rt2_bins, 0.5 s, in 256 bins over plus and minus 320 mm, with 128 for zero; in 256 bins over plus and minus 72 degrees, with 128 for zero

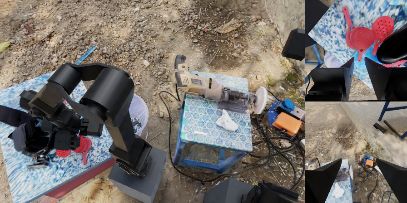R 351 -168 279, 76 0 -65, 1 -100 2, 86. L 36 405 -15, 15 3 -99, -28 96 -1, 26. Camera -131 70 639, 48 19 -86, 38 -93 0

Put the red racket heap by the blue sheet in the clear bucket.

0 128 128 128 128 128 128 0 128 129 125 130 127 133 179
